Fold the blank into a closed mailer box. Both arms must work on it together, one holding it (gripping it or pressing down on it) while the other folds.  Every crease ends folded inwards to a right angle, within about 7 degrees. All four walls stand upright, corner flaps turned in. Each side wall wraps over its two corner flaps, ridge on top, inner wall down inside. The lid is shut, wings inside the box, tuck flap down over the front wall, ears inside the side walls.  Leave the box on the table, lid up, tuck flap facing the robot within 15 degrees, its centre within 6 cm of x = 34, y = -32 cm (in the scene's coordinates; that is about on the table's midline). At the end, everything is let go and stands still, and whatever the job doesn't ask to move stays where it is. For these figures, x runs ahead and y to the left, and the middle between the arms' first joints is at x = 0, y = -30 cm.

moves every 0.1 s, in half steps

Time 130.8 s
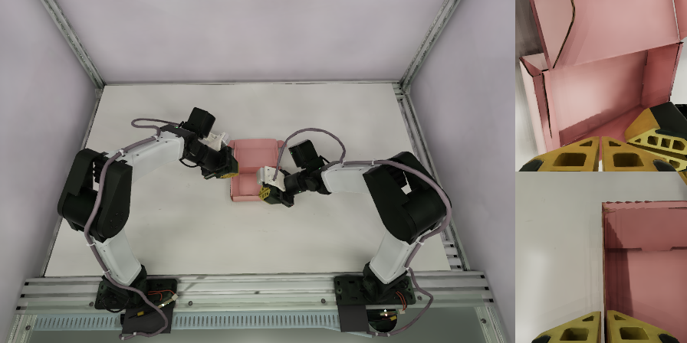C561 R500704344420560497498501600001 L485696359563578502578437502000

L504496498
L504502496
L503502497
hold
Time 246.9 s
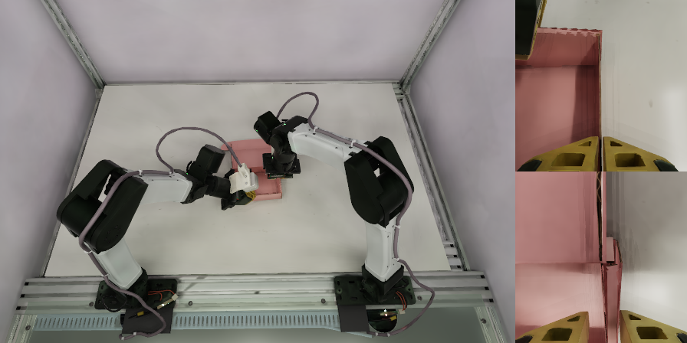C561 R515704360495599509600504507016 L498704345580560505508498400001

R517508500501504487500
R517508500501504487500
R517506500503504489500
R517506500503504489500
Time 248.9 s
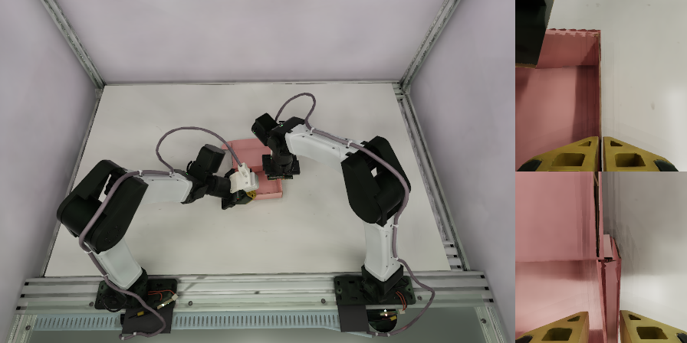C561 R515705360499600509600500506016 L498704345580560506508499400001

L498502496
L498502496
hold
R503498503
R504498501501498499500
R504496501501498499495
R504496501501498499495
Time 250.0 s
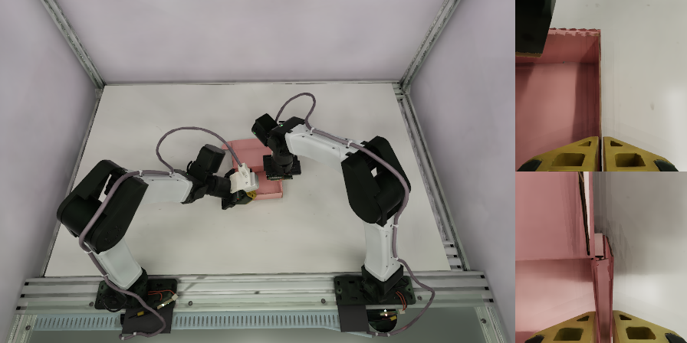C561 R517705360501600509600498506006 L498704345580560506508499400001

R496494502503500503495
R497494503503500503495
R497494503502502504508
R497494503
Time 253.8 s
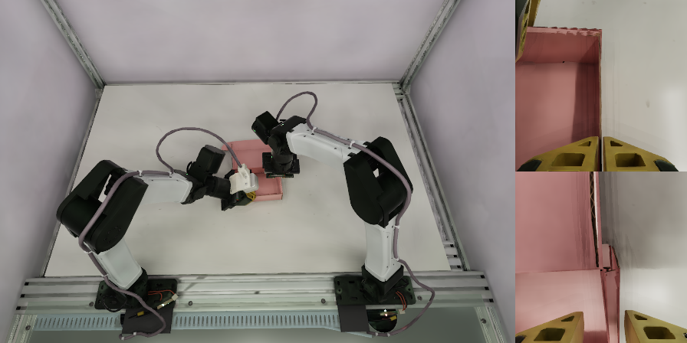C561 R515704361498599511600502503023 L498704344580560505508498400001

R517510483493492490506 L502498504
R518486481491492492500 L502498504
R517462483491492492500 L502498504
R512454487494492492500 L502498504
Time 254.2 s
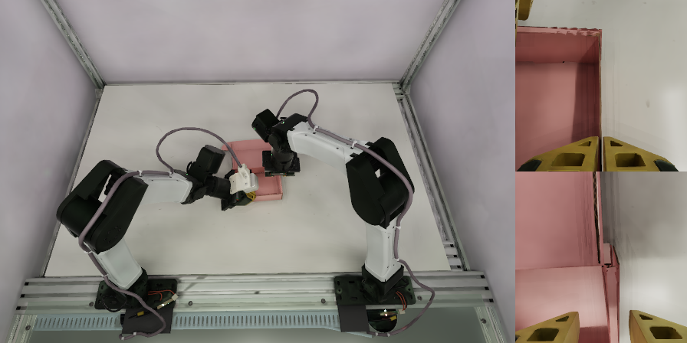C561 R514700362497599512600503502027 L498704344580560505508498400001

R508458491496492493500 L502498504
R514482483493492490500 L502498504
R519504477490492488500 L502498504
R522514474487492488500 L502498504
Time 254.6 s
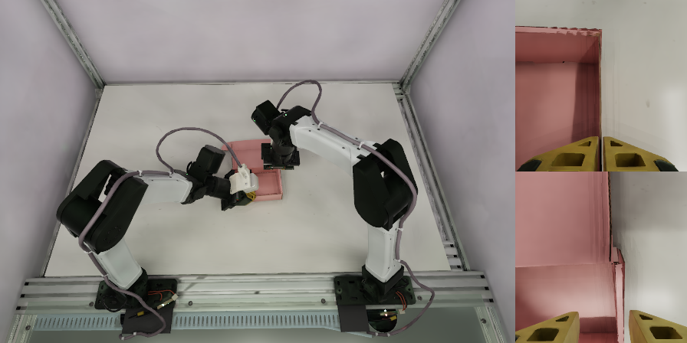C561 R513695363495599515600505503027 L498704344580560505508498400001

R521514475487492488500 L502498504
R519514477488492489500 L502498504
R519512477490492488500 L502498504
R517512480491492489500 L502498504
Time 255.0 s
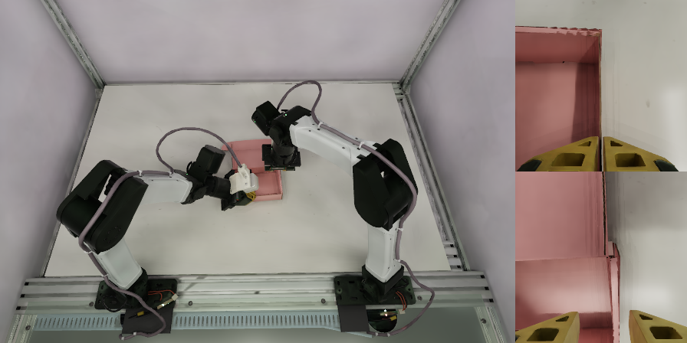C561 R514695362497599513600503503027 L498704344580560505508498400001

R512512484491494492500 L502498504
R507510490494494494500 L502498504
R503508494496496496500 L502498504
R501508499 L502498504
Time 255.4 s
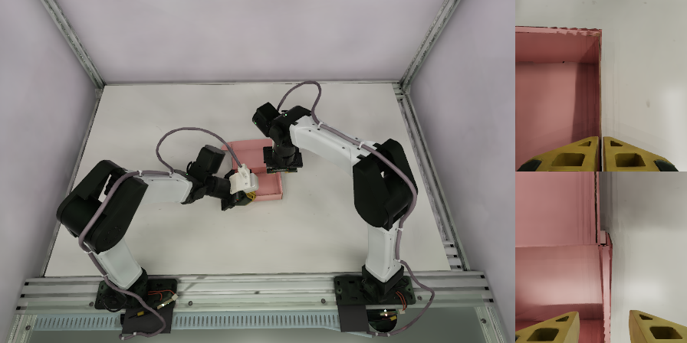C561 R516695360499599510600501506027 L498704344580560505508498400001

R500508500
R499508501
R497508503
R497508503
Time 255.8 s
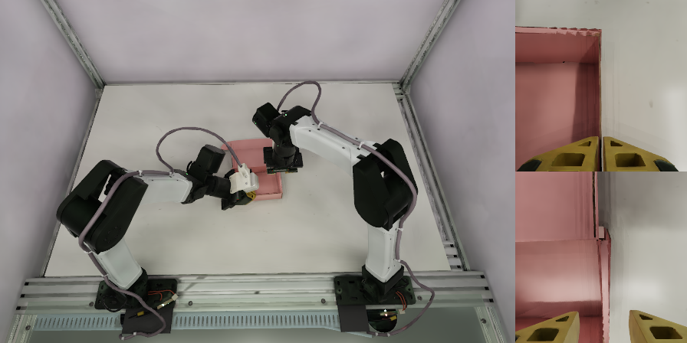C561 R516695360499600510600500507027 L498704345580560506508498400001

R497508503
R499506501
R499504501
hold
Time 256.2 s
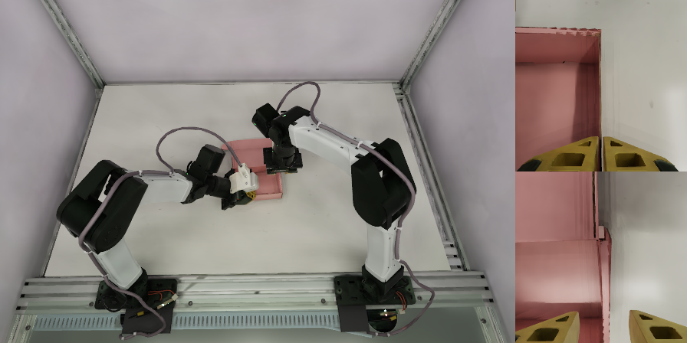C561 R516696360499600509600500507027 L498704345580560506508499400001

hold
R502484513502496527492 L501500499499500499514
R508468524504488554492 L500500497499500499509
R531454535506488566487 L500498497499500499514
R542432543514490572491 L500498497499502499507
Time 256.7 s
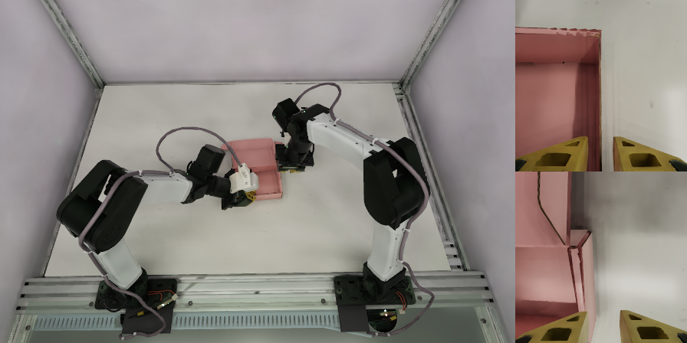C561 R523696363483598505598517505014 L498704345580560506508499400015

R522434543531474560494 L498502493497502500513
R502452535541458547500 L497504489496502502509
R486470526545446537500 L493480490494498503505
R479478522546442533500 L489456495493496504500
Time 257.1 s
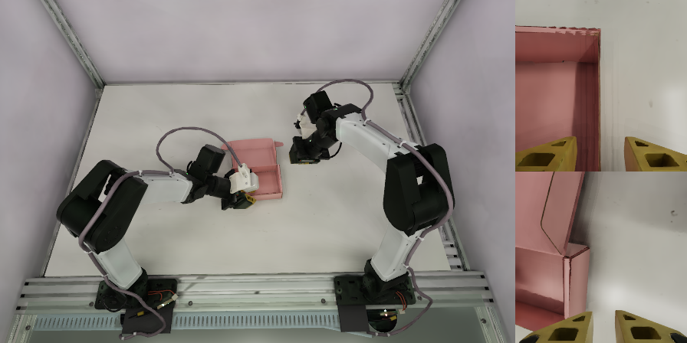C561 R527693367463592511592534521011 L498704345579561505508497400026

R482476524549442533500 L489442509493478504500
R488472527552442533500 L493432524496462504500
R488468527555442533500 L491454530493444507500
R485468524555442533500 L489480531489434509500
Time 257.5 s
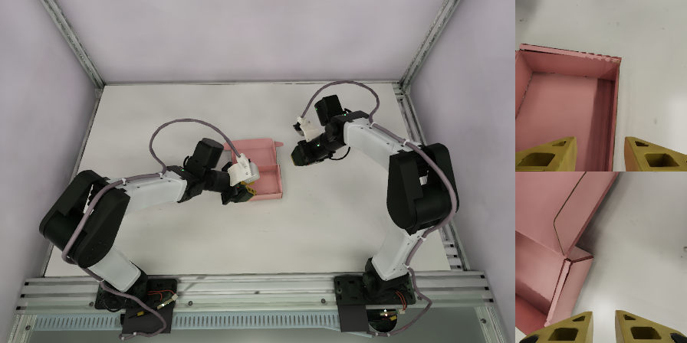C561 R528695369452587513581539544011 L498696347578561514520497402026

R488468522555442533500 L488498527486430512500
R486470520553442531500 L482502527489428512500
R489476517550442531500 L479500527492426512506
R489486514547440531500 L477496527493424510506
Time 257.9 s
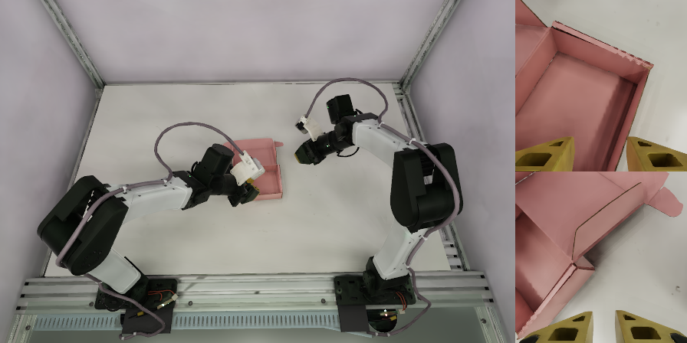C561 R529693372437576515560535573011 L499697350565569532550492414030

R490498510545440531500 L477496527493424510500
R492502509543442530500 L474494527495424511500
R489490512546442530500 L472492529493424513500
R489482514547442531500 L474488530493424513500
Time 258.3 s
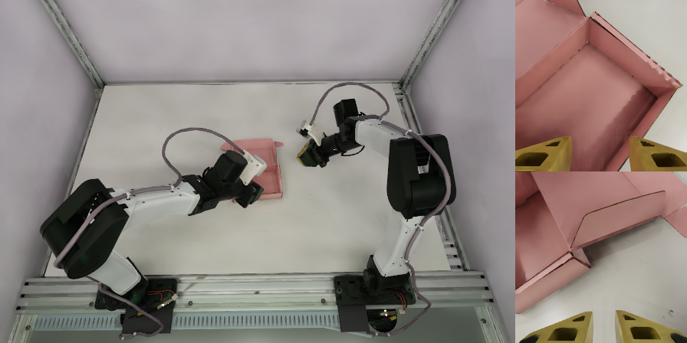C561 R530697373428569509539529588011 L499697351552573544571491431031

R490480513546444533500 L471496528492424514500
R496486502540444533500 L468510522491426519500
R497490500536446532490 L462524516488426522506
R496488504535450533490 L458524512488426522506
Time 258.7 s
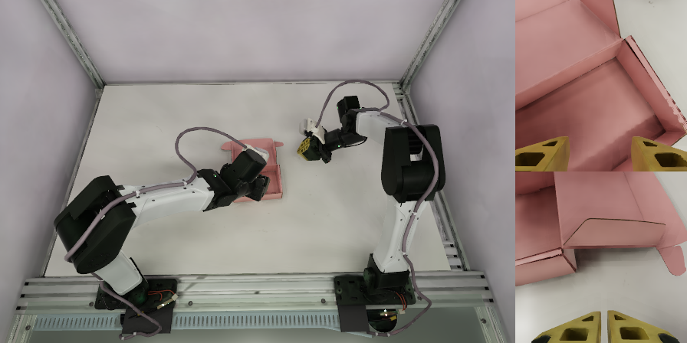C561 R530698379419559502509509599001 L500695355532577555591491459035

R485498510530462532500 L456518511489426523500
R475512512523474531500 L456514511491426524500
R460532501512486528500 L464510512492428523500
R449548498505494527500 L468510513493432521500
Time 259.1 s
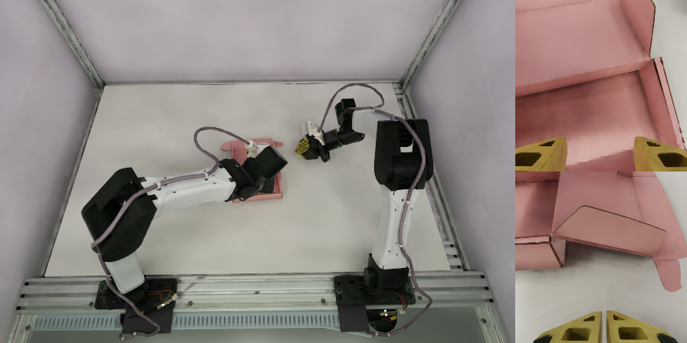C561 R529703382415552497496499600000 L502695358512581557599493489037

R455540493501496523500 L474522516498446517500
R457532481496496518500 L479536519500460514500
R471514481495496517500 L476560516503476514500
R483502483495498514500 L478574517503486514500
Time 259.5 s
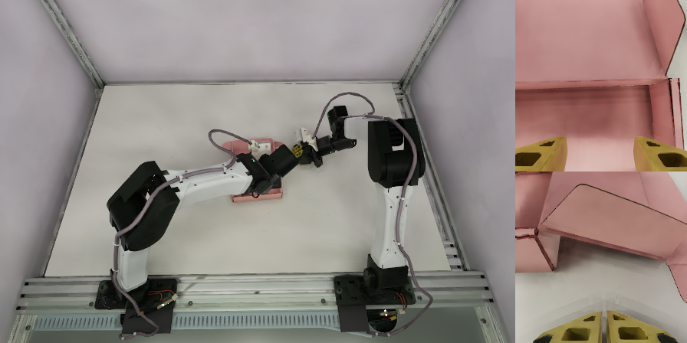C561 R525709381413550496495499600000 L503699360503583556600494504037

R487496485495500514500 L476568513505490513500
R487496485495500511500 L475560509506492511500
R487496485495500511500 L470554502506492511500
R487494485495498511500 L470548502506492511500
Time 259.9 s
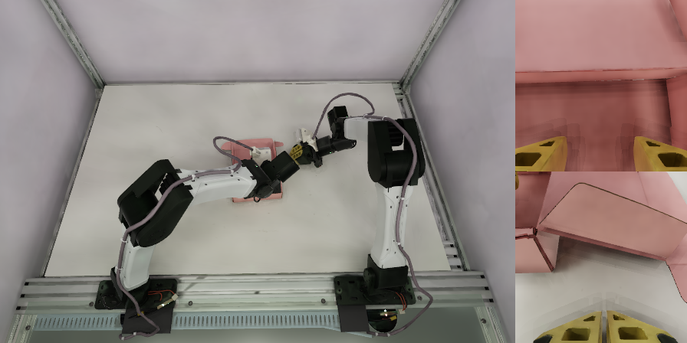C561 R525709381413549496495499600000 L503707360501584554600496505037

R487494485495498511500 L470540502506494514500
R488494486496498510500 L470532502506494514500
R491496489497498509500 L470524502506494514500
R494496494 L470520502506494514500
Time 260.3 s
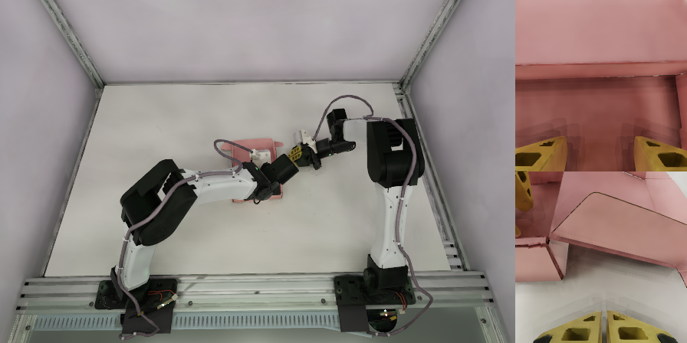C561 R523709379411545495494501600000 L503710360501584554600496505037

R497496500 L470520502506494514500
L469520504506492514500
L469520504506492514500
L472516501505494513500
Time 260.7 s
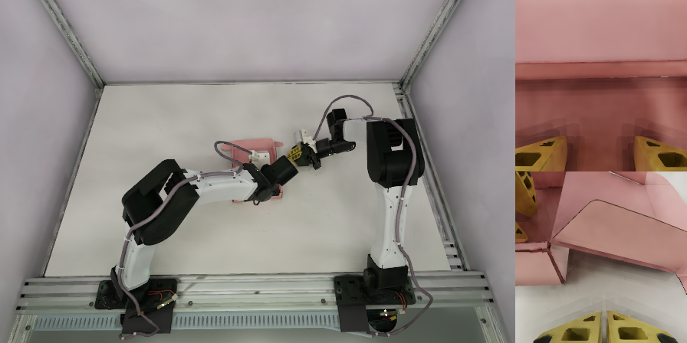C561 R523708379410544495494501600000 L501711360498583556600499506037

L480508500503496508500
L484508499500498506500
L489508497
L491508495
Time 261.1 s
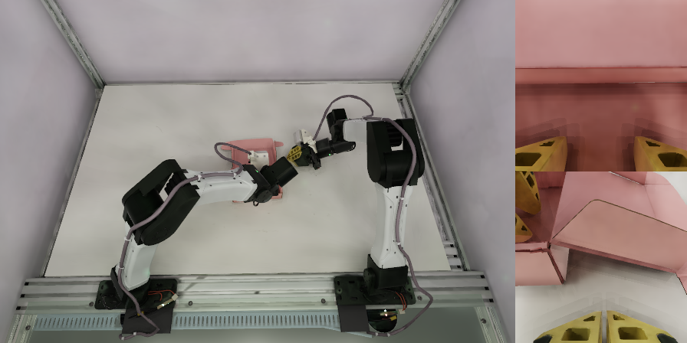C561 R523708379410544495494501600000 L500711361496582557600500507037

L491508495
L491508495
R482500507500502503500 L491506495
R462500514503504506500 L493506496
R446500510500504508500 L493506496
